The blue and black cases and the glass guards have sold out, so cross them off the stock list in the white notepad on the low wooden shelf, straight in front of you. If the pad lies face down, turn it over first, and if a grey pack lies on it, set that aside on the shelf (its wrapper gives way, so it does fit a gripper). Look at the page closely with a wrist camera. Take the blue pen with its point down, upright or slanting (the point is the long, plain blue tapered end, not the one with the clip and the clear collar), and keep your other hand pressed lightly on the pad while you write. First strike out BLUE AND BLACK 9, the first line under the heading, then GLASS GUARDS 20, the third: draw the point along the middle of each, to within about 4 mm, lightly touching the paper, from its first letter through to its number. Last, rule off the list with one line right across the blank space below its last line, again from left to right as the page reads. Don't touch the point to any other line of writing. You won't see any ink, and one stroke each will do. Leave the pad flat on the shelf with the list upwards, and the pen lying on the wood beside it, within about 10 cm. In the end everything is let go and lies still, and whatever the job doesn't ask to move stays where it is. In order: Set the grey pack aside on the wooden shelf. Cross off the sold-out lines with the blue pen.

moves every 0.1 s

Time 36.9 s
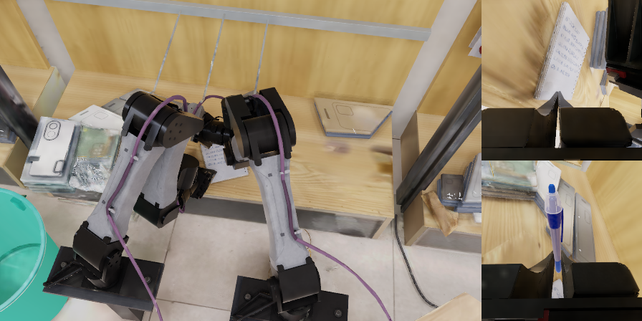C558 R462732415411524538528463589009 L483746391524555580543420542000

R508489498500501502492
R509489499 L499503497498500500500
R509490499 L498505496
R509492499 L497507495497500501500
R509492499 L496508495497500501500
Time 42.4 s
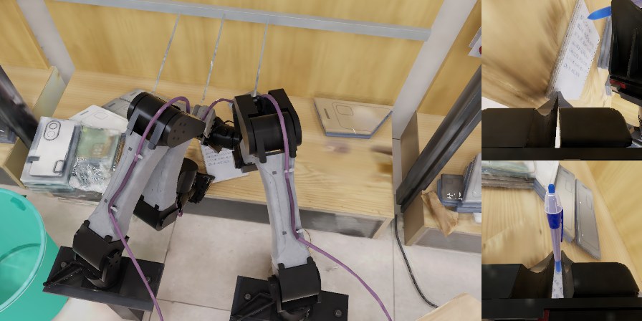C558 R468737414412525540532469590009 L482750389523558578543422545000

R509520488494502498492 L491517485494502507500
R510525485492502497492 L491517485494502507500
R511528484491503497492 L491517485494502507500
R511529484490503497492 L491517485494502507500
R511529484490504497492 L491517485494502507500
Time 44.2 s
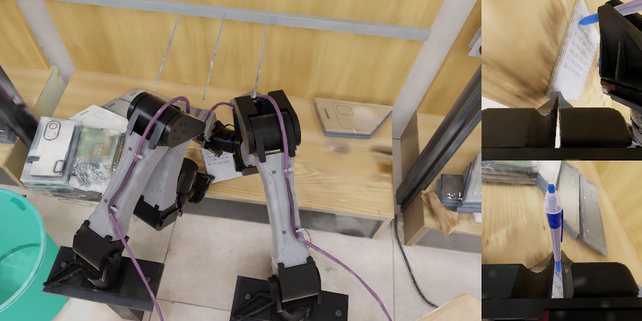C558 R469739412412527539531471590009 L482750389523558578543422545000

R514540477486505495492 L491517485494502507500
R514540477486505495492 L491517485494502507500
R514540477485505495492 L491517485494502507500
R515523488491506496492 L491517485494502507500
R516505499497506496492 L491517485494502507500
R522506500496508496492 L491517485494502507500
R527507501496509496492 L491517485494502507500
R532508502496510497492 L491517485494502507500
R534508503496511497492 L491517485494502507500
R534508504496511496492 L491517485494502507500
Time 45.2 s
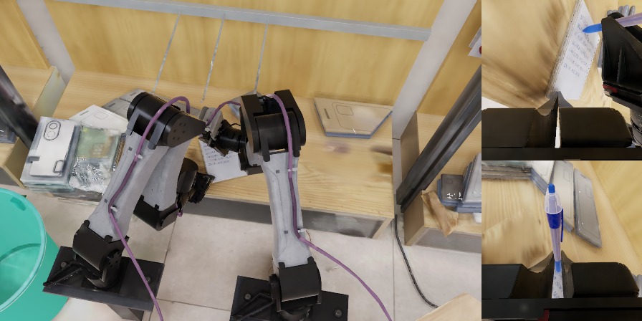C558 R474739414413527542535472590009 L482750389523558578543422545000

R533508504496511496492 L491517485494502507500
R534508504496511496492 L491517485494502507500
R534508504496512496492 L491517485494502507500
R534508503496512496492 L491517485494502507500
R534508503497512496492 L491517485494502507500
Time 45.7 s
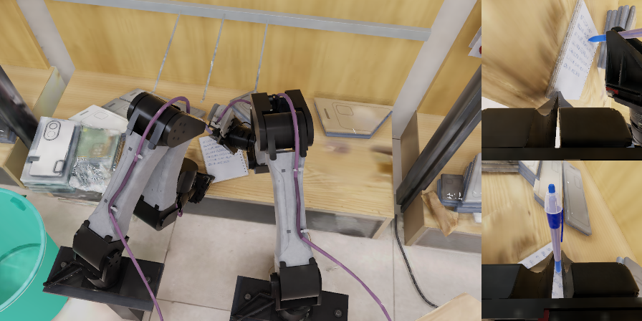C558 R481739416416527547540473588009 L482750389523558578543422545000

R535508503497511496492 L491517485494502507500
R535508504496511496492 L491517485494502507500
R535508503496511497492 L491517485494502507500
R534507503497511497492 L491517485494502507500
R527515497495510496492 L491517485494502507500
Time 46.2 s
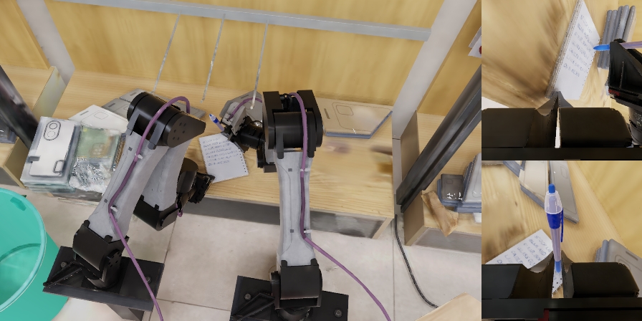C558 R489739418419528552546473585009 L482750389523558578543422545000

R519520491493508497492 L491517485494502507500
R513525487491506497492 L491517485494502507500
R513528485490506497492 L491517485494502507500
R512530483490506497492 L491517485494502507500
R512533482489506497492 L491517485494502507500
R512535480488506497492 L491517485494502507500
R512537480488506497492 L491517485494502507500
R512538479487506497492 L491517485494502507500
R512539478487506497492 L491517485494502507500
R513540478486506497492 L491517485494502507500
R513541477486507497492 L491517485494502507500
R513541477486507497492 L491517485494502507500
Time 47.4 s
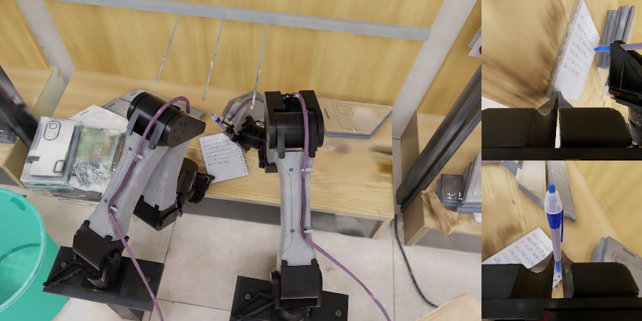C558 R489739419420527553546473584009 L482750389523558578543422545000

R513541477486507497492 L491517485494502507500
R513541478486506496492 L491517485494502507500
R513541478485506496492 L491517485494502507500
R513540478486506496492 L491517485494502507500
R513539478486506496492 L491517485494502507500
R513539478486506496492 L491517485494502507500
R513539478486506496492 L491517485494502507500
R509521487492505497492 L491517485494502507500
R505503496497503498492 L491517485494502507500
R501485503503501499492 L491517485494502507500
R498468510508500499492 L491517485494502507500
R486471502506497499492 L491517485494502507500
R474475494505495499492 L491517485494502507500
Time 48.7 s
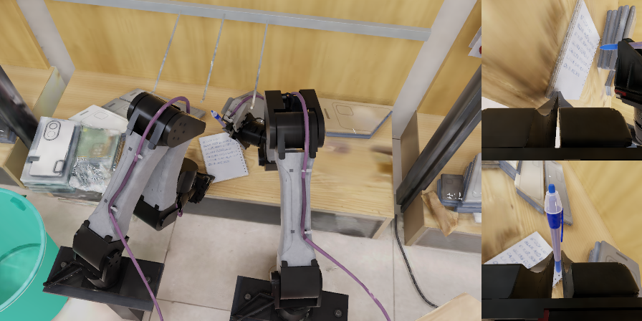C558 R488735420419526553546471584009 L482750389523558578543422545000

R472484489503494499492 L491517485494502507500
R468492481500493499492 L491517485494502507500
R470494477499493498492 L491517485494502507500
R475494480500494498492 L491517485494502507500
R473493478500493498492 L491517485494502507500
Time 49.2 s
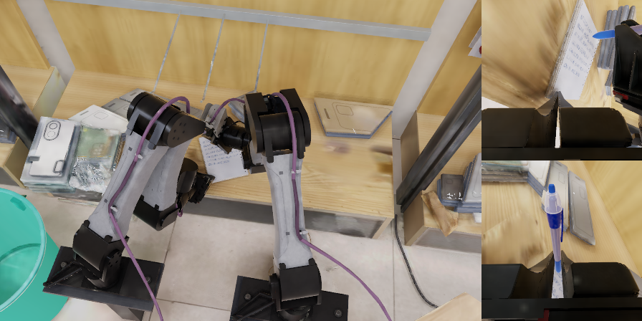C558 R476735413414526544536472589009 L482750389523558578543422545000

R472493476500493499492 L491517485494502507500
R476493478500494499492 L491517485494502507500
R495503484498499498492 L491517485494502507500
R512510491496503498492 L491517485494502507500
R516511494497504498492 L491517485494502507500
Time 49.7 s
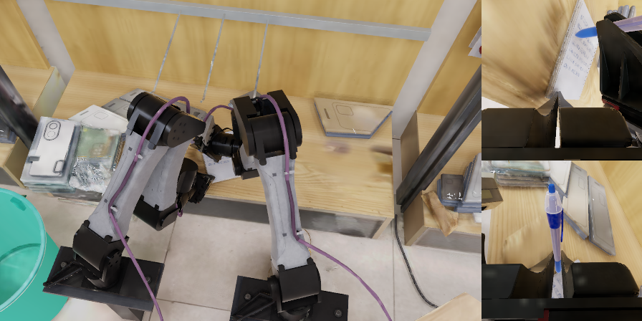C558 R468737407411528537530475592009 L482750389523558578543422545000

R515510496497504498492 L491517485494502507500
R512511494497503498492 L491517485494502507500
R509513492496502498492 L491517485494502507500
R509515491496502497492 L491517485494502507500
R510521488494503497492 L491517485494502507500
R512526485492504496492 L491517485494502507500
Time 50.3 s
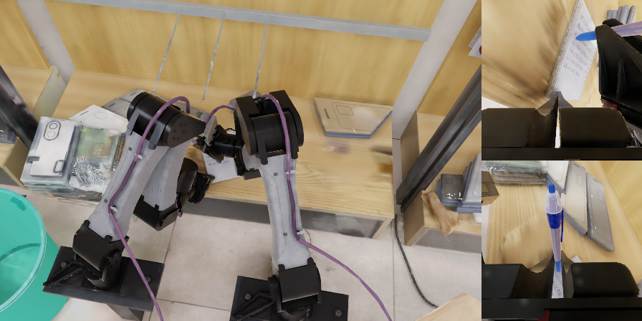C558 R470738407412529538531475592009 L482750389523558578543422545000

R512528484491504496492 L491517485494502507500
R512526485491504496492 L491517485494502507500
R513528484490504496492 L491517485494502507500
R513530483490504495492 L491517485494502507500
R514533482489505495492 L491517485494502507500
R514533481489505495492 L491517485494502507500
R514534480488505495492 L491517485494502507500
R514535480488505495492 L491517485494502507500
R514536479487505495492 L491517485494502507500
R515537478487505495492 L491517485494502507500
R514537478487505495492 L491517485494502507500
R514536478487505495492 L491517485494502507500
R514536478487505495492 L491517485494502507500
R515536478487505495492 L491517485494502507500
R515537478487505495492 L491517485494502507500
R514537478487505495492 L491517485494502507500
R514536478487505495492 L491517485494502507500
R514536478487505495492 L491517485494502507500
R514527487491505495492 L491517485494502507500
R513518495494506496492 L491517485494502507500
R513507504498506497492 L491517485494502507500
R513498511501506497492 L491517485494502507500
R519502507499508496492 L491517485494502507500
R526506504498509496492 L491517485494502507500
R530506505497510496492 L491517485494502507500
R533507505497511496492 L491517485494502507500
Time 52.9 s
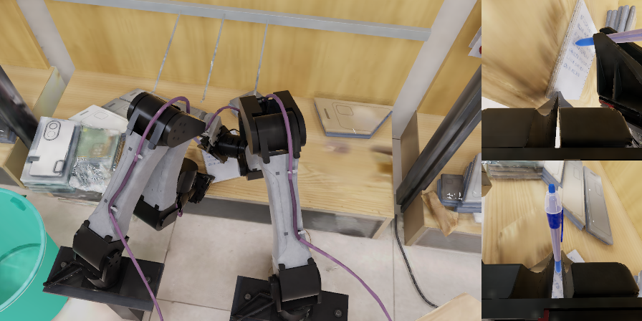C558 R473739408413529540534476591009 L482750389523558578543422545000

R531506504497510496492 L491517485494502507500
R531506503497510496492 L491517485494502507500
R532506503497511496492 L491517485494502507500
R532506503498511496492 L491517485494502507500
R532506503498511496492 L491517485494502507500
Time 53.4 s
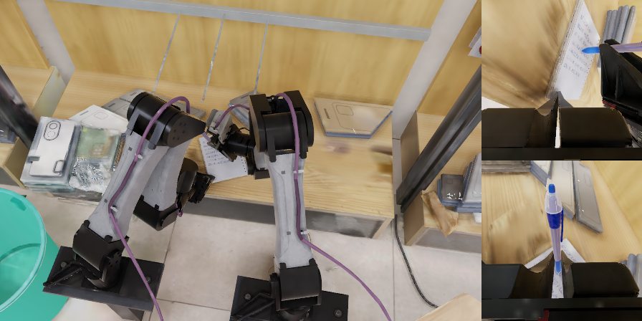C558 R480739410416530545539477589009 L482750389523558578543422545000

R532506503498511496492 L491517485494502507500
R532506503497511496492 L491517485494502507500
R532506503497511496492 L491517485494502507500
R532506503497510496492 L491517485494502507500
R532506503497510496492 L491517485494502507500
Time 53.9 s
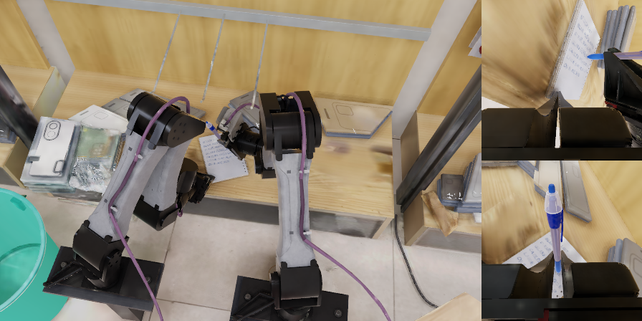C558 R487739412418530549544477587009 L482750389523558578543422545000

R525512497496509496492 L491517485494502507500
R519517492494508496492 L491517485494502507500
R515521489493506496492 L491517485494502507500
R514524487492506496492 L491517485494502507500
R514526485491506496492 L491517485494502507500
R514529484491506496492 L491517485494502507500
R514531482490506496492 L491517485494502507500
R514532482489506496492 L491517485494502507500
R514533481489506496492 L491517485494502507500
R514534481489506496492 L491517485494502507500
R515535480488507496492 L491517485494502507500
R515536480488507496492 L491517485494502507500
R515536480488507496492 L491517485494502507500
R515536480488507496492 L491517485494502507500
R515536480488507496492 L491517485494502507500
R515536480488507496492 L491517485494502507500
R515536480488507496492 L491517485494502507500
R515536480488507496492 L491517485494502507500
R515535480488507496492 L491517485494502507500
R515536480487507496492 L491517485494502507500
R511519489493505497492 L491517485494502507500
R507501497498503498492 L491517485494502507500
R504484504503502498492 L491517485494502507500
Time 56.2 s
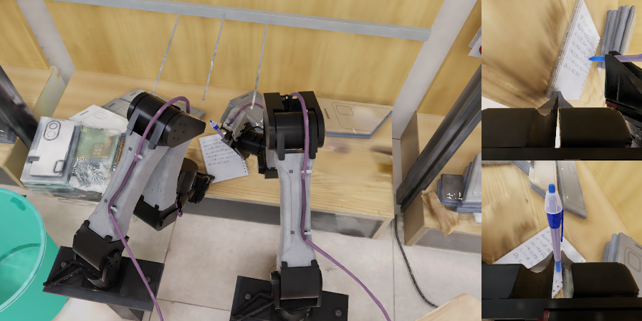C558 R489739412419530551546477586009 L482750389523558578543422545000

R500468511508500499492 L491517485494502507500
R490470500507498499492 L491517485494502507500
R480476488505495499492 L491517485494502507500
R478487480501494499492 L491517485494502507500
R474495471499493498492 L491517485494502507500
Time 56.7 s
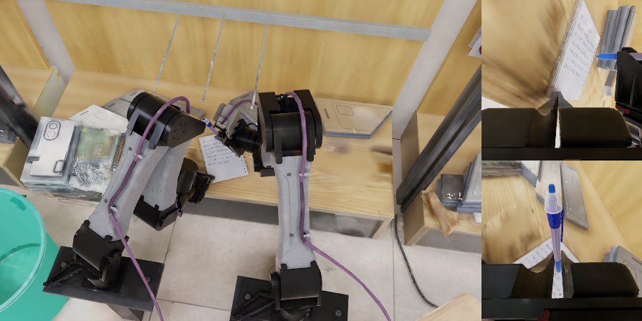C558 R483734410417529548542475587009 L482750389523558578543422545000

R474495467498493498492 L491517485494502507500
R478493471499494498492 L491517485494502507500
R478493470499493498492 L491517485494502507500
R479494468499493498492 L491517485494502507500
R482495470499494498492 L491517485494502507500
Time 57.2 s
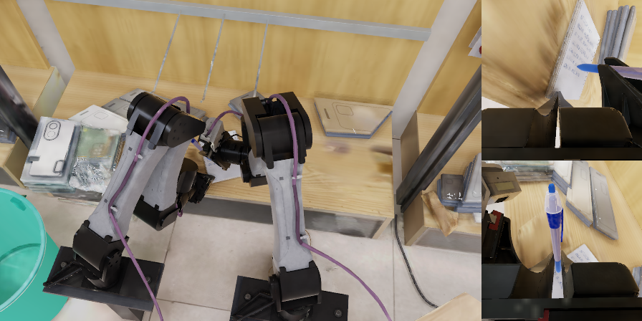C558 R473735398413532538532480592009 L482750389523558578543422545000

R497505478497498498492 L491517485494502507500
R513514486495503497492 L491517485494502507500
R515513491496504497492 L491517485494502507500
R513513492496503497492 L491517485494502507500
R511514492496502497492 L491517485494502507500
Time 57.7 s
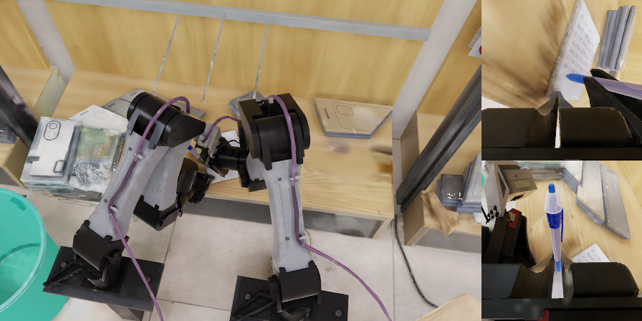C558 R473737395413533536531482593009 L482750389523558578543422545000

R510516490495502497492 L491517485494502507500
R512524486493503496492 L491517485494502507500
R514530482490504495492 L491517485494502507500
R514528482490505495492 L491517485494502507500
R514526484491505495492 L491517485494502507500
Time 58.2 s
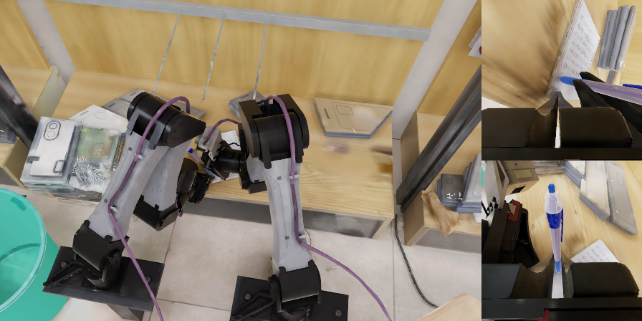C558 R473739393413535535531484594009 L482750389523558578543422545000

R521515495495507495492 L491517485494502507500
R527504506500510495492 L491517485494502507500
R532504507499511496492 L491517485494502507500
R534505506499512495492 L491517485494502507500
R533505505499511495492 L491517485494502507500
R532505504498511495492 L491517485494502507500
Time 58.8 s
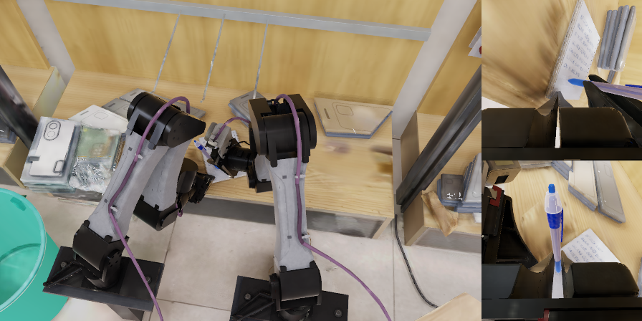C558 R480739396416535541538485591009 L482750389523558578543422545000

R533505504498511496492 L491517485494502507500
R533504503498511496492 L491517485494502507500
R532505503498511496492 L491517485494502507500
R531505502498511495492 L491517485494502507500
R531505502498511495492 L491517485494502507500
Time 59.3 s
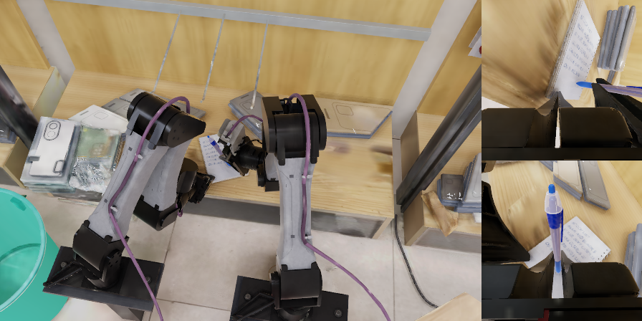C558 R488739399419535547545485588009 L482750389523558578543422545000

R532505502498511495492 L491517485494502507500
R533504502499511496492 L491517485494502507500
R532504502499511496492 L491517485494502507500
R525510496497509496492 L491517485494502507500
R517514492495507496492 L491517485494502507500
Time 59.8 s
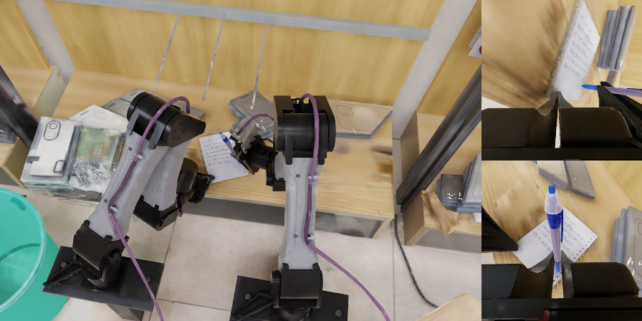C558 R495739401423535553551485585009 L482750389523558578543422545000

R513517488494505496492 L491517485494502507500
R512519487493505496492 L491517485494502507500
R512521485492505496492 L491517485494502507500
R512524484491505496492 L491517485494502507500
R511526482491505496492 L491517485494502507500
R512526482491505496492 L491517485494502507500
R512527481490505496492 L491517485494502507500
R512528481490506496492 L491517485494502507500
R513529481489506496492 L491517485494502507500
R513529480489506496492 L491517485494502507500
R513529481489506496492 L491517485494502507500
R513529481489506496492 L491517485494502507500
R513528481490506496492 L491517485494502507500
R513528481490506496492 L491517485494502507500
R512529480489506496492 L491517485494502507500
R513529480489506496492 L491516485494502507500
R513529481489506496492 L491517485494502507500
R509516489494504497492 L493512489496501505500
R506503496498503498492 L496507494497501503500
R503491504502501500492 L499503498499500501500
R503489506503501500492 L499503498
R503473512507501500492 L502494503501500499500
R503457519512501500492 L505485508504500498500
R502463508511500491492 L498479500497501502500
R501478493507499483492 L490473493491502506500
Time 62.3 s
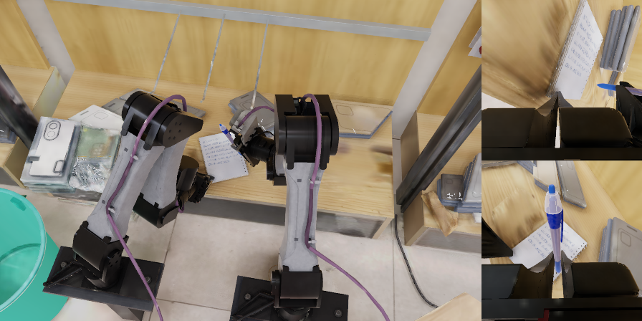C558 R495732403424535554551480584009 L481749388521563575545426550000

R504495481505498476492 L479467494490502505514
R504505473506496472492 L473468498492502503513
R508508474506495470492 L467475500491503502526
R512508475506494470492 L466479499491504502516
R511503485507495477492 L481484500496506501509
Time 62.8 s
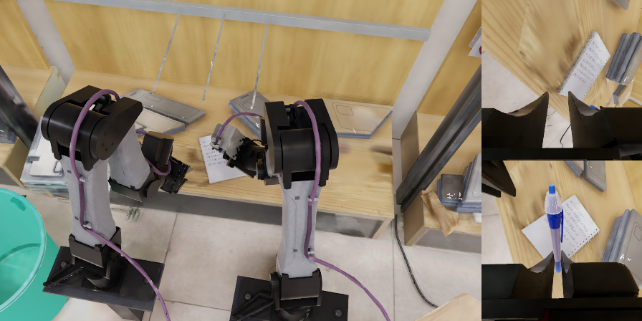C558 R495735393433556549538470587009 L466741387514577563546439564028

R514503487507495478492 L482485500496507501515
R515505483504494477492 L476488496492507503515
R512504483503495481492 L479485502496505502509
R513502486504494479492 L495482512504506500500
R516503484503494476492 L504487511505506500500
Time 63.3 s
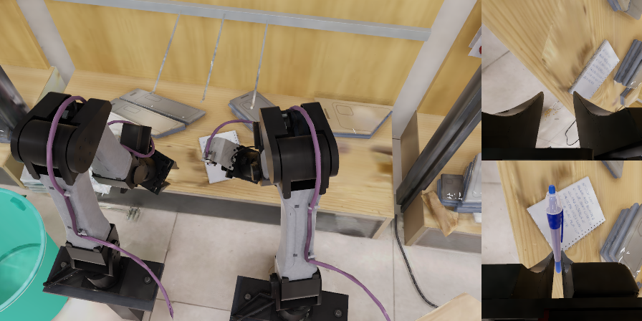C558 R499738388446571545523461589009 L457739384513583554549447569043

R518501488503493474492 L504491506503504500500
R520497495504493473492 L503491507503503500500
R523499498503492472492 L502491508503503500500
R524500502502491472492 L502491509504502500500
R525501507501491472492 L502490509504502500500
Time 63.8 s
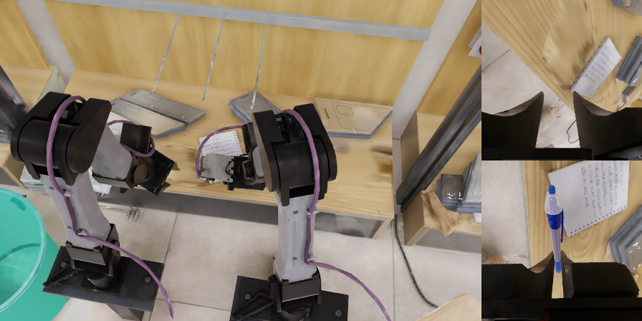C558 R506741382467587536502463593009 L457739384514584553550448569043

R526505509500490472492 L502491508504502500500
R527510511498490471492 L502491509504502500500
R529515510495490471492 L502491508504502500500
R527518511495490474492 L502491509504502500500
R524519513496490477492 L502491509504502500500
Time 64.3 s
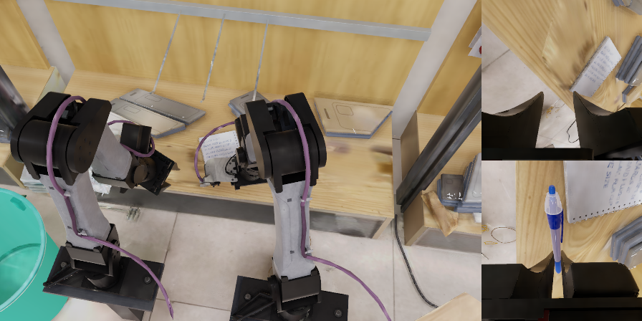C558 R514747387491596528483471594009 L458739384515584553550448569043

R517521510499492484492 L502491509504502500500
R511521507501494489492 L502491509504502500500
R507513503501496493492 L502491509504501500500
R505506501500497495492 L501491508503501500500
R503500502501498496492 L501494505
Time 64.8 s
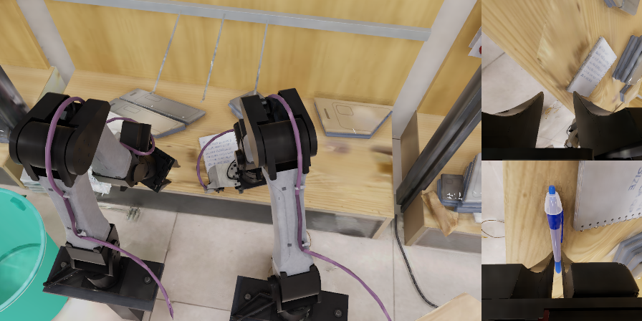C558 R517753389498596527476473593009 L458738385515583554551446567043

R503500502501498496492 L500496503
R503500500500498496517 L500497502
R503500500500498497517 L500497502
R502500500500498497514 L500497502
R503501498499498497500 L500497502
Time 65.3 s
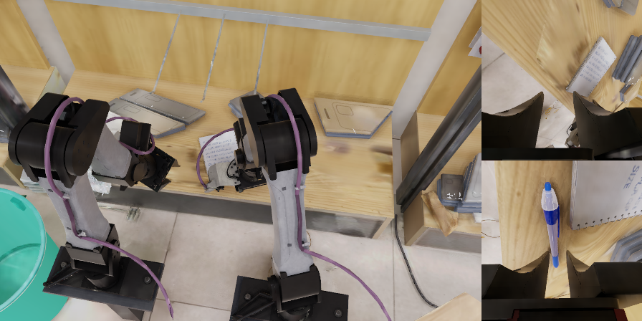C558 R517753390498596528476472593025 L458737386515582554551446567043

R503501498499498497500 L501498502
R503501498499498497500 L501499502
R503486498500498497500
R503471498500499498500
R502467500
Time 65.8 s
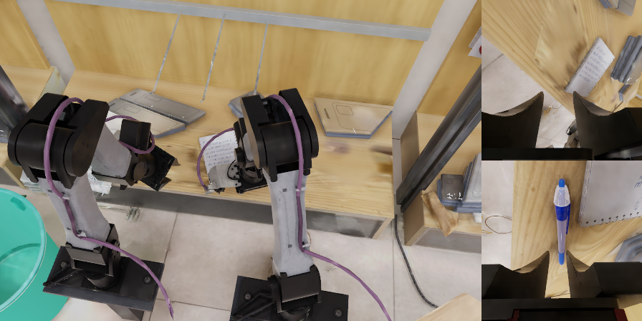C558 R518752387500597524476477594025 L458737386515582555551446567043

R500464496504500500508
R500470484503501500508
R501477474500501499505
R501485470499501499511
R501489473499501499511
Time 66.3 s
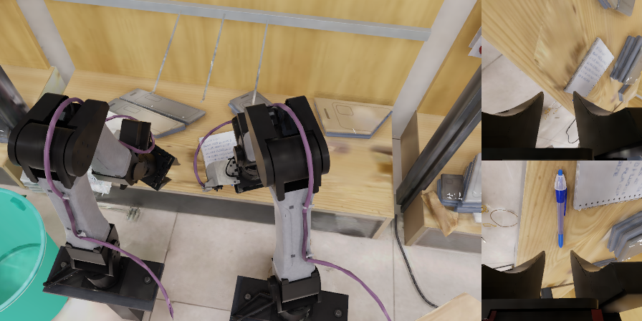C558 R517741383498596527476474593040 L458737386515582555551446567043

R501491475500502499507
R501491479
R502492481
R503493483
R503493483
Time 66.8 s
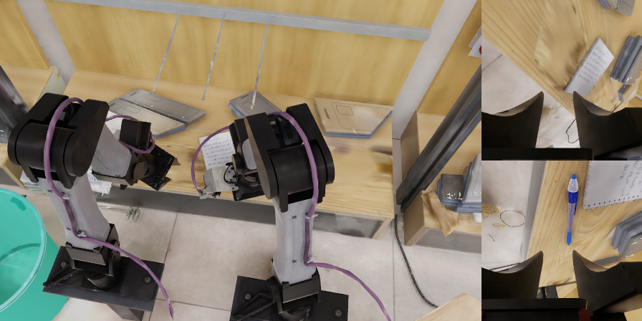C558 R516739378498596527477473593044 L458737386515582555551446567043

R502494483
R502493483
R503495486
R504496488
R505497490
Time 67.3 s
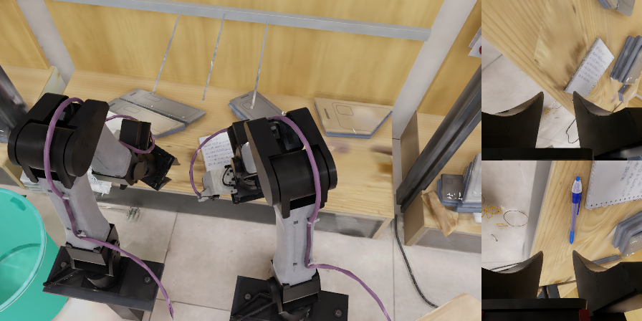C558 R515738376498596527477473593044 L458737386515582555551446567043

R504497490
R504497490
R504497490
R504497490
R504497490
R504497491
R503498494
R502499496
R502500496
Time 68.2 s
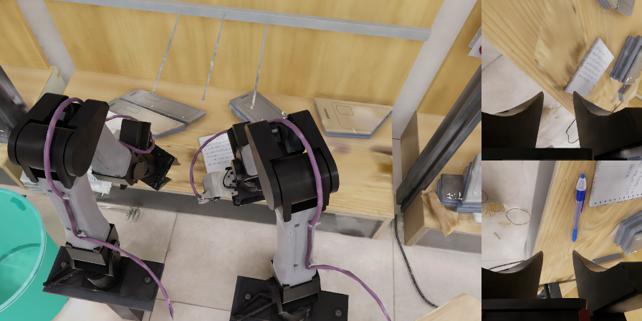C558 R516738374499596527477473594044 L458737386515582555551446567043

R502499497
R501499497
R501499498
R501499497
R501499497
R501499498
R502500498
R502500497
R502500497
R502499497
R501499498
R501499498
R502499498
R501499498
R501499498
R501499498
R501499498
R501499498
R501500498
R501500498
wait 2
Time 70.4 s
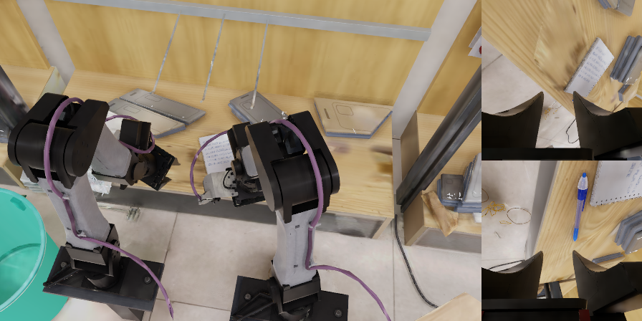C558 R516737374499596527477473594044 L458737386515582555551446567043

hold
hold
hold
hold
hold
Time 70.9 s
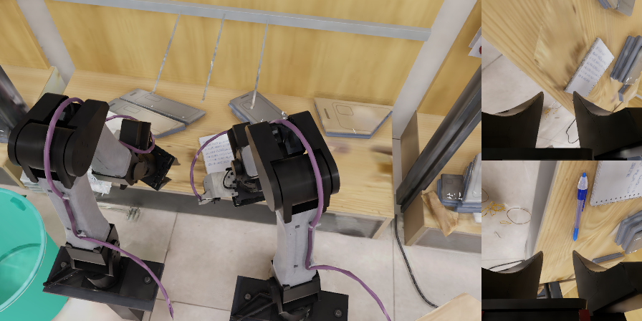C558 R516737374499596527477473594044 L458737386515582555551446567043

done
